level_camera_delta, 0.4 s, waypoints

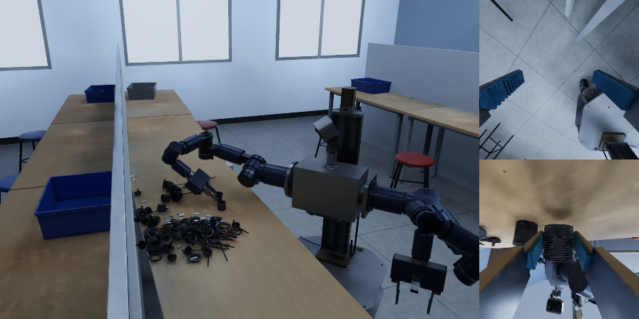R -110 834 1753, 78 60 -17, 21 0 98, 37. L 580 910 1071, -4 99 -10, -87 2 49, 92. Base. Head -58 32. Camera 871, 0 34 94, 100 0 0

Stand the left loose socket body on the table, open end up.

R500511500500500500513 L500500500500500500500 B500500500 E500500
